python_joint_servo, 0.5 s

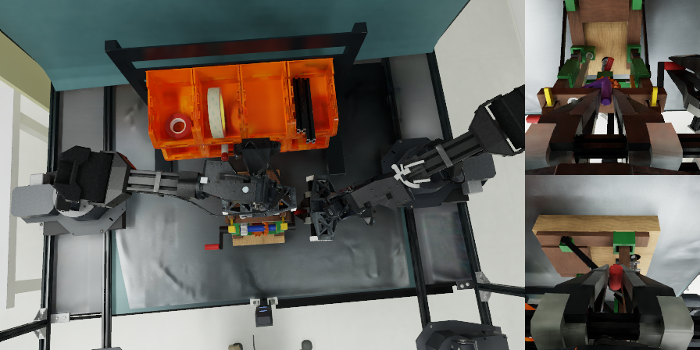R joints 21 -8 35 -15 40 -147, -97 -115 145, 2 42 -91, -100 5 0, 10. L joints -11 28 -37 1 100 -99, -88 -8 239, 1 1 -100, -3 -100 -1, 11. Camera -198 -10 1043, 22 -1 -98, -8 -100 0
right.servo_j([0.363, -0.139, 0.616, -0.264, 0.699, -2.557])
right.gripper.move(0.010)
left.servo_j([-0.188, 0.492, -0.642, 0.015, 1.738, -1.735])
left.gripper.move(0.011)

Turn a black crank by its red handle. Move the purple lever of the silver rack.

right.servo_j([0.508, -0.076, 0.531, -0.314, 0.740, -2.410])
right.gripper.move(0.000)
left.servo_j([-0.188, 0.492, -0.642, 0.014, 1.738, -1.735])
left.gripper.move(0.010)
